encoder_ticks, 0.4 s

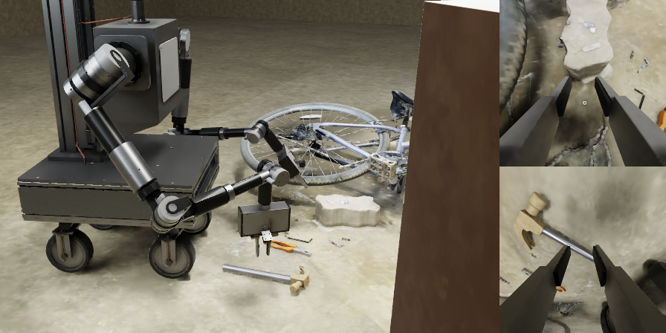R joints 131 -72 -136 -81 45 97 110, 409 -192 130, -3 10 -99, -94 -35 -1, 26. L joints -84 -92 118 -106 25 71 -35, 531 325 158, 58 8 -81, 13 -99 0, 27. Camera 535 -1711 970, -10 93 -34, 99 11 0
3534,1224,501,1129,2563,3154,3303,26,1095,1001,3387,843,2332,2859,1649,27

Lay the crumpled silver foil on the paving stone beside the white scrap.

done
